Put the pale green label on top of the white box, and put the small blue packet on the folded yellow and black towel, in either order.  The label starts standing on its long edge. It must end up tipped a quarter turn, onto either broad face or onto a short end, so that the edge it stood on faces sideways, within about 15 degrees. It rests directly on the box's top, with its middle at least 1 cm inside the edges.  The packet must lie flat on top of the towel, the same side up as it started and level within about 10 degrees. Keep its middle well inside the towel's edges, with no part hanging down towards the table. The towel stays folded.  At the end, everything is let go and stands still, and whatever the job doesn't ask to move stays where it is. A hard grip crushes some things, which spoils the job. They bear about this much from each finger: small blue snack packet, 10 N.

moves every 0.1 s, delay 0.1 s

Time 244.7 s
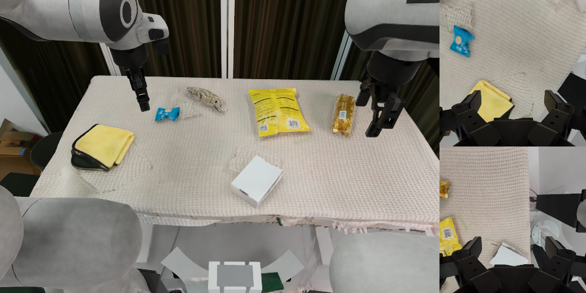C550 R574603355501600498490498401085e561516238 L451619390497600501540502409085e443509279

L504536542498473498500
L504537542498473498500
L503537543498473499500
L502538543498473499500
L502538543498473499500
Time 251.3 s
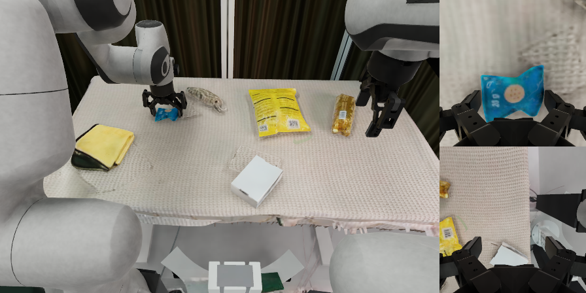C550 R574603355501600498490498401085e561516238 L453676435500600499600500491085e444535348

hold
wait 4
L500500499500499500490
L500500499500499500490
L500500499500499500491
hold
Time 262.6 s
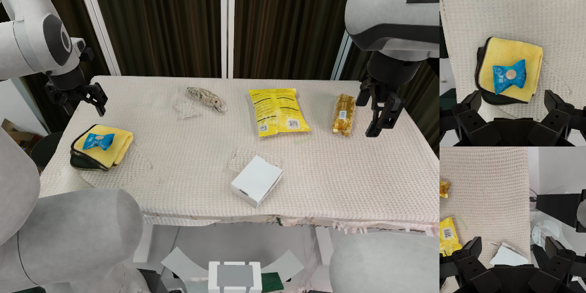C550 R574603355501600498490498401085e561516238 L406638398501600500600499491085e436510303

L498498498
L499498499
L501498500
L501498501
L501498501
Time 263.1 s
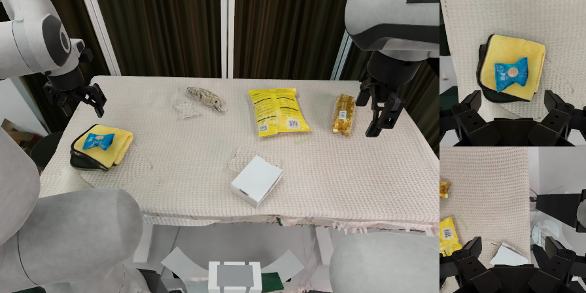C550 R574603355501600498490498401085e561516239 L406638397500600499600500492085e436510303

R499512509500497500500 L501498501
R498524517500493500500 L501498501
R498527518500493500500 L501498501
R497536522498491500500 L501498501
R496541526498489500500 L501498501
R496544529498488500500 L500497500
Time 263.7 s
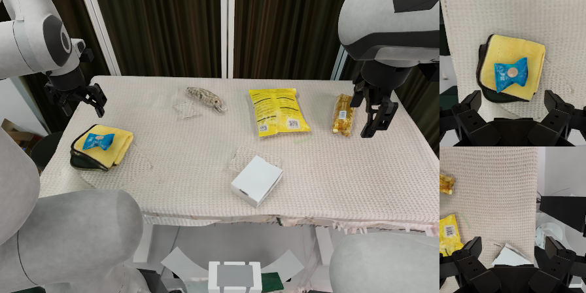C550 R574609360501600500496500400085e562514244 L406638397500600499600500492085e436510303

R496547531498487501500 L500498500
R497548531498487501500 L500498500
R498548532498487500500
R498546533498488500500
R498545534498488500500
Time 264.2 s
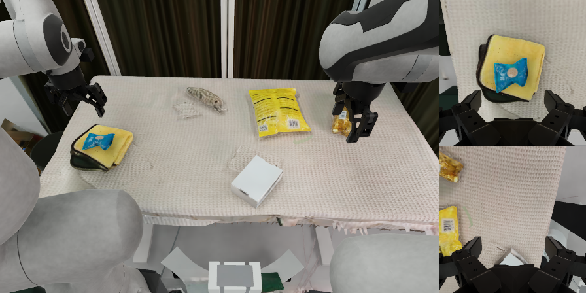C550 R573624369501600501511501401085e564510262 L406638397500600499600500492085e436510303

R498544535498487500500
R499545536498487500500
R499546536498487500500
R499546536498488500500
R499546536499488500500
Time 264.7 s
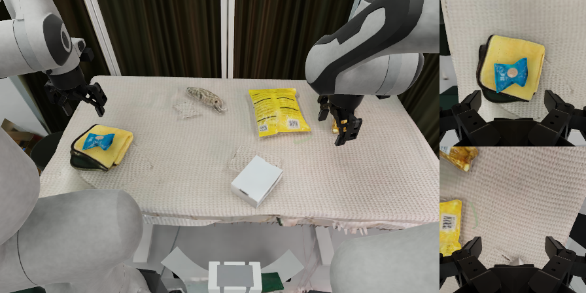C550 R572639380500600501526501403085e566509282 L406638397500600499600500492085e436510303

R499544534499488500500
R499540531499489500500
R499534527499491500500
R499529523499494500500
R499523520499497500500
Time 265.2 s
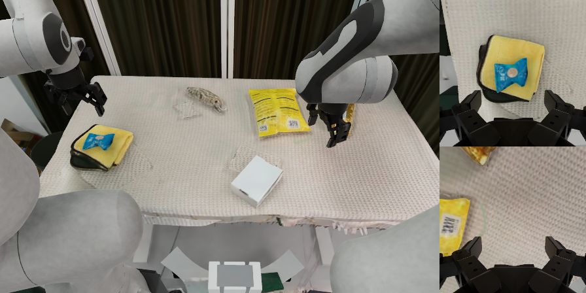C550 R571652389500600500538500407085e567513300 L406638397500600499600500492085e436510302

R499519517
R499516515
R499515513
R499515512
R499515511
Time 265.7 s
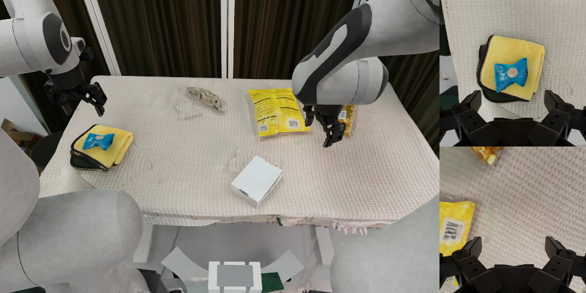C550 R571657393500600500539500408085e567516307 L406638397500600499600500492085e436510302

R499515511
R499513510
R499510508
R499508507
R499507506
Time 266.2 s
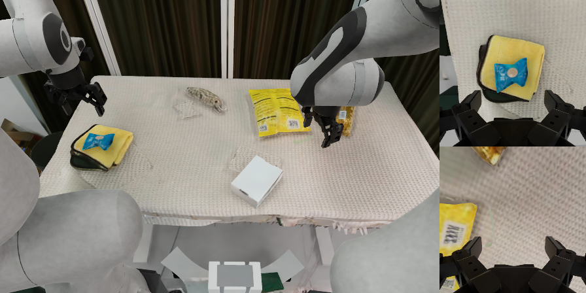C550 R571659395500600499539499408085e567518310 L406638397500600499600500492085e436510302

R500506505
R500507505
R500507505
R500507505
R500507505
R500507505
R500506504
R500505503
R500503502
hold
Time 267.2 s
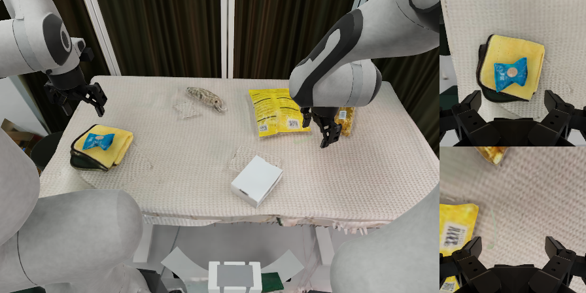C550 R571661396500600499539499408085e567518312 L406638397500600499600500492085e436510302

hold
hold
hold
hold
hold
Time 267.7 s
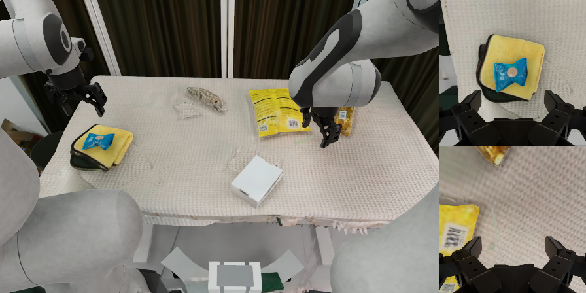C550 R571661396500600499540499408085e567519313 L406638397500600499600500492085e436510302

R496503507500500501466
R492506514500500501466
R492507515500500500469
R492512515500500500460
R492515513500500500471
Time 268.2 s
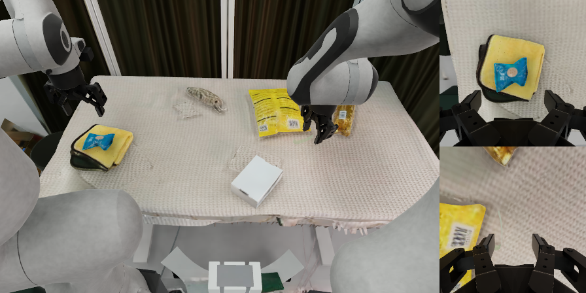C550 R570662399500600500540500408050e567520314 L406638397500600499600500492085e436510302

R494516511500501500473
R495515510500501500489
R496511508
R497510506
R497509504
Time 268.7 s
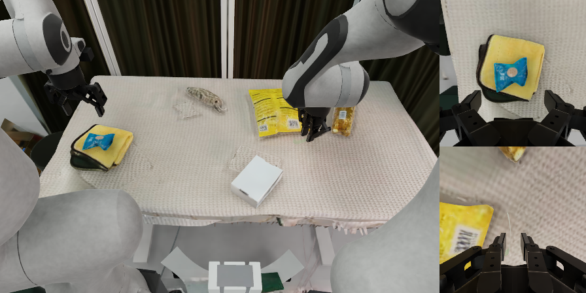C550 R568667402500600500541500409022e566523319 L406638397500600499600500492085e436510302

R497510503
R497510502
R497508502
R497505502
R497503502
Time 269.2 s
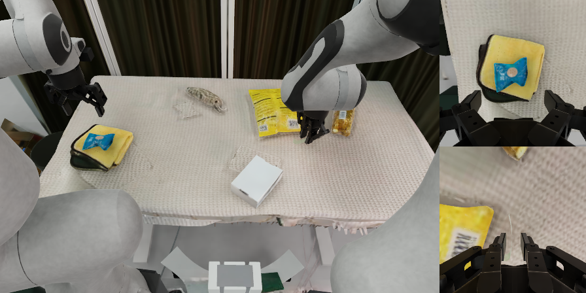C550 R568669403500600500542500409022e566525321 L406638397500600499600500492085e436510302

R497501502
R498500501
R498501501
R498501501
R498501501
R498501501
R498501501
R498501501
R498501501
R498500501
hold
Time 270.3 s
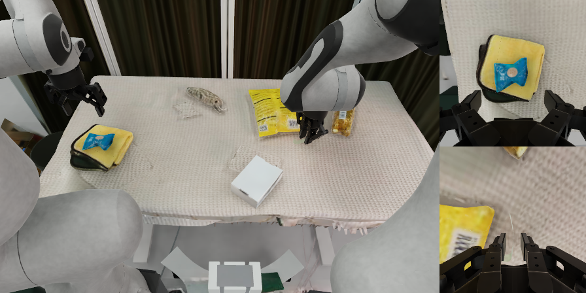C550 R568670403500600500540500409022e566525322 L406638397500600499600500492085e436510302

hold
hold
hold
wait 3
R501500499499500500478
R501500499499500500478
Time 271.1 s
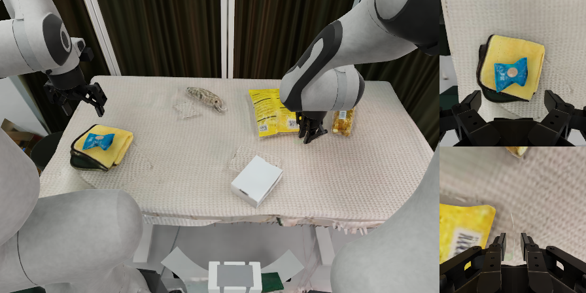C550 R567670403500600500540500408021e566525322 L406638397500600499600500493085e436510302

R501500499499500500480
hold
hold
hold
hold
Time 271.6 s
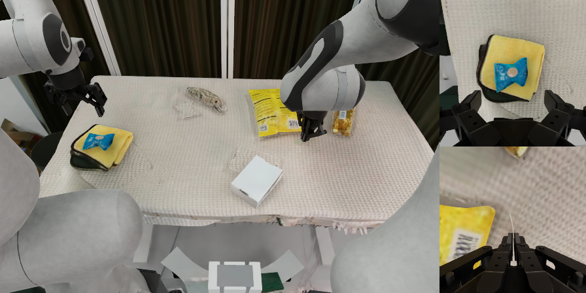C550 R568670403500600500540500408002e566525322 L406638397500600499600500493085e436510302

hold
hold
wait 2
R500486500501499500497
R500471500
R497456497505493505497
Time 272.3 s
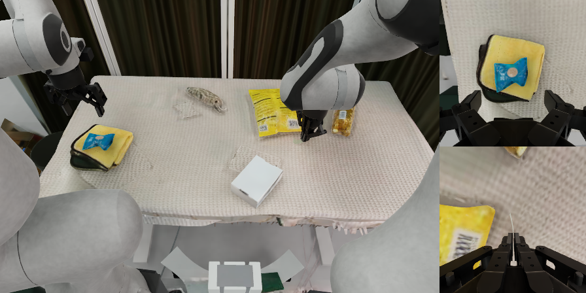C550 R568670404500600499540500408002e567524321 L406638397500600499600500493085e436510302

R495442493509487509497
R487442480511482513497
R481447465512480514497
R475463452513480514497
R471477447513481513497
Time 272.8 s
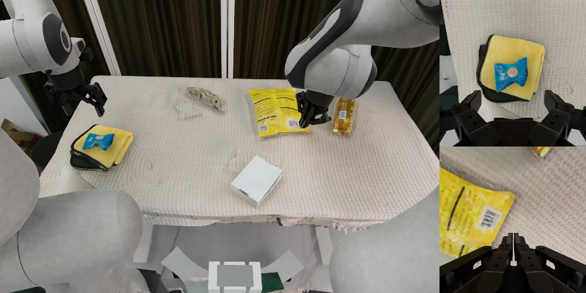C550 R564656405487599507551513415002e569519312 L406638397500600499600500493085e436510302

R480487455511486508497
R482493457511486506497
R481494458512486507497
R486494466510488506497
R486494463511487506497
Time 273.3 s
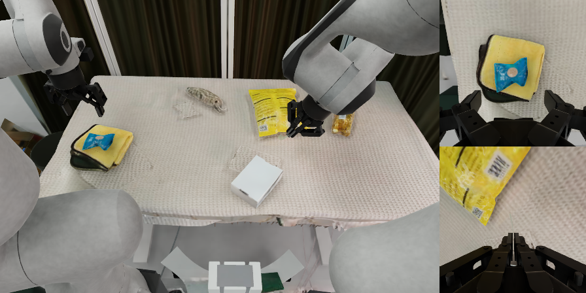C550 R550652391466593515565535432002e566513300 L406638397500600499600500493085e436510302

R483493461512486508497
R486493465510488507497
R483493462510487507497
R480492460511486508497
R483492465510489507497
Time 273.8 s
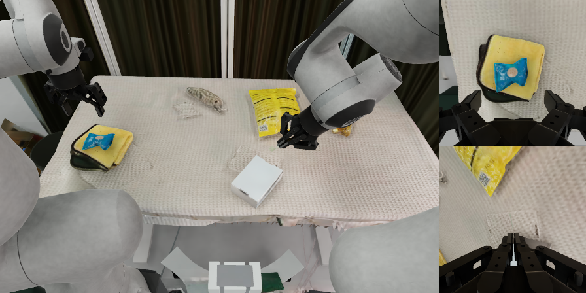C550 R543652382454587518569548446002e564512296 L406638397500600499600500493085e436510302

R481493461511488507497
R478493459512486508497
R482494464511488507497
R484499466510489507497
R487503469510490506497
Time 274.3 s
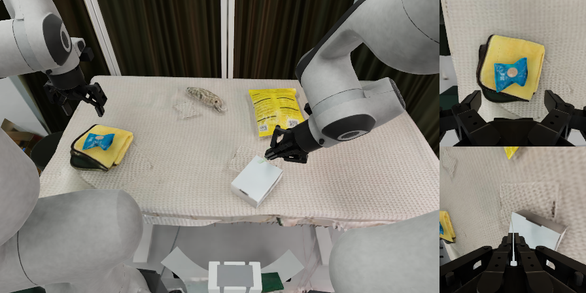C550 R533652372440578518570562465002e563511292 L406638397500600499600500493085e436510302

R488506472510491506497
R492507475508493505497
R496511481506496502497
R500514487504498500497
R502516490
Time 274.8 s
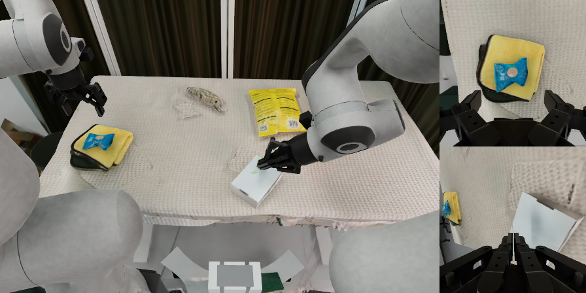C550 R527653364432571518567571478002e563511292 L406638397500600499600500493085e436510302

R502517491
R502517493
R502517494
R503516495
R503514497
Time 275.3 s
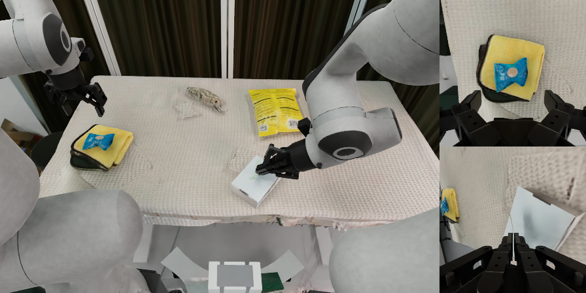C550 R526657362430570518567572480002e563512296 L406638397500600499600500493085e436510302

R504511498
R504509499502501498497
R505508499502501497497
R505507498502501497497
R506507498502501497497
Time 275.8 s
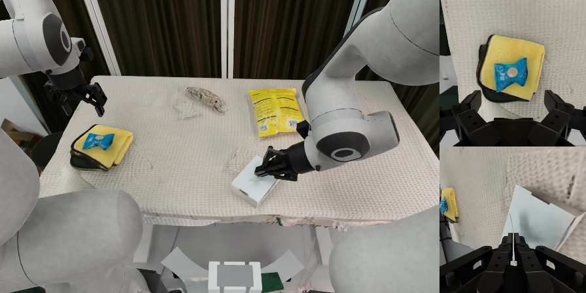C550 R525658362430569517566572480002e564512298 L406638397500600499600500493085e436510302

R506507498502501497497
R506507498502501497497
R506507498502501497497
R506507498502501497497
R504507497
R503505496
R501503496
R501501497
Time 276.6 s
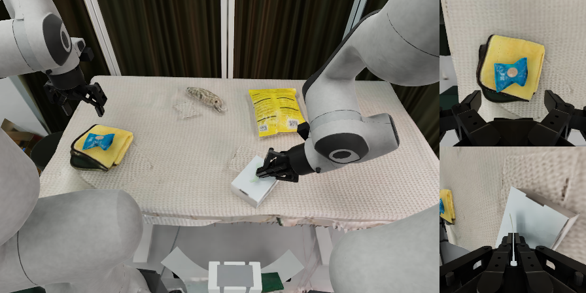C550 R526660362432570519568571481002e564513299 L406638397500600499600500493085e436510302

R501500498
R501500498
R501500498
R501500498
R501500498
R501500498
R500499498
R500499498
R500499498
R500499498
R500499498
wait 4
R501498500500500500514
R501498500500500500507
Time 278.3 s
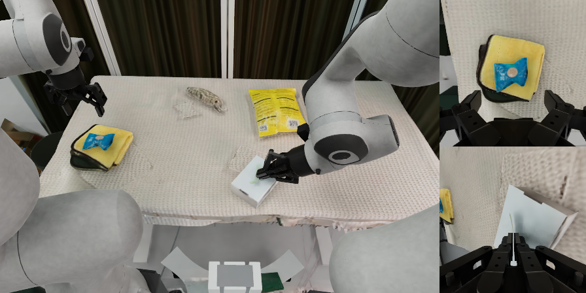C550 R526661362432571519568571480002e564513299 L406638397500600499600500493085e436510302

R501498500500500500507
R501498500500500500495
hold
hold
hold
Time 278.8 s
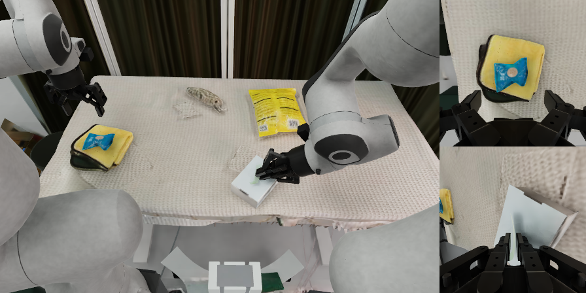C550 R527661362432571519568571480010e564513299 L406638397500600499600500493085e436510302

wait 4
R506498498
R512497497
R520494494
R526490492
R528479491
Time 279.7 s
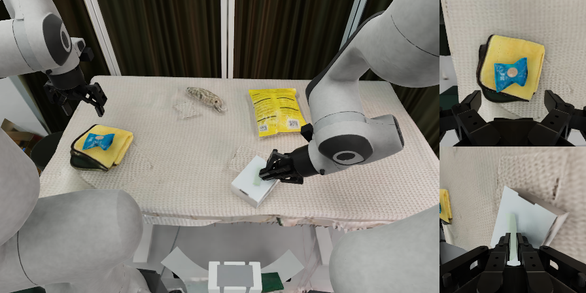C550 R530661361433572519569570481010e564512297 L406638397500600499600500493085e436510302

R529469491
R526453492500501502524
R522440492500501501524
R518429492500501501540
R515423491500501500540
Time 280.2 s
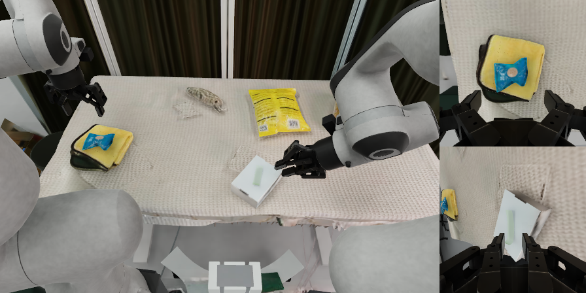C550 R540649359432571518568571481030e564510283 L406638397500600499600500493085e436510302

R510443491501502500540
R506466491501502499536
R504488490500501499523
R503501491498500500510
R502505494497500500500
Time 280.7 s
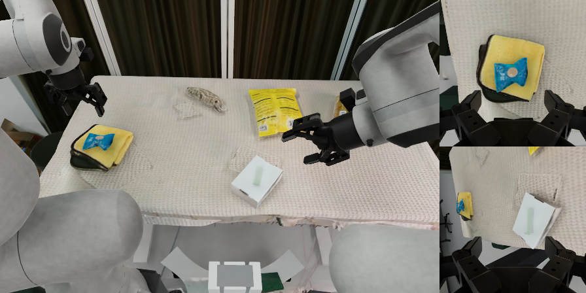C550 R542631359432570521568571482084e558510259 L406638397500600499600500493085e436510302

R502504497497499500500
R502502498
R502502499
R502502499
R502502499
R502502499
R502502499
R502501500
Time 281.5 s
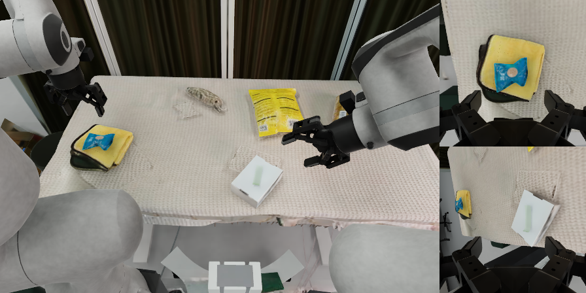C550 R542632357432571520568571482084e558510258 L406638397500600499600500493085e436510302

R502501501
R501501502
R500501502
R500501502
R500501502
R500501502
R500501502
R500501502
R500501503
R500501503
R499501503
R499501503
R499501502
R499501502
R499501502
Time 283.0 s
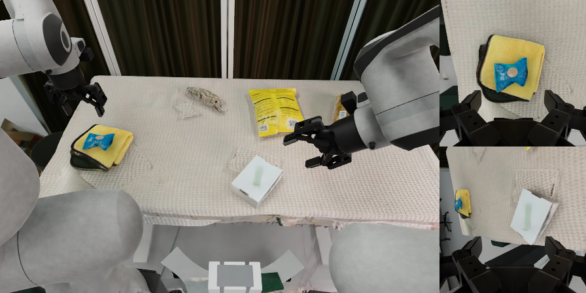C550 R543632357432571519568571481084e558510258 L406638397500600499600500493085e436510302

R499501502
R499501502
R500501502
R500502502
R500502502
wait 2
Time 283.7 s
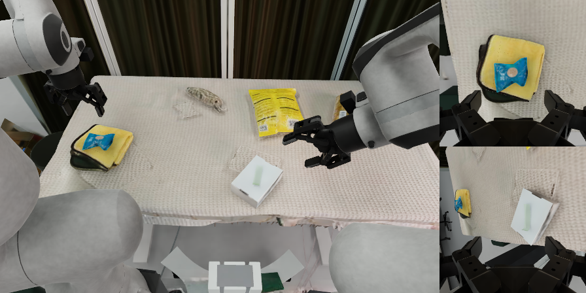C550 R543632357432571519568571481084e558510259 L406638397500600499600500493085e436510302

done
